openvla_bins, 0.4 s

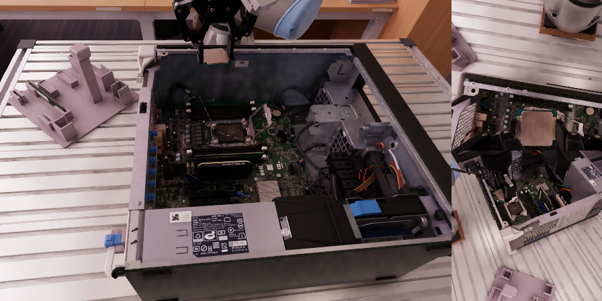R -18 -175 537, -7 61 79, 97 -15 20, 51. Camera 483, 7 -61 -79

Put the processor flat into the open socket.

132 141 136 128 132 132 31
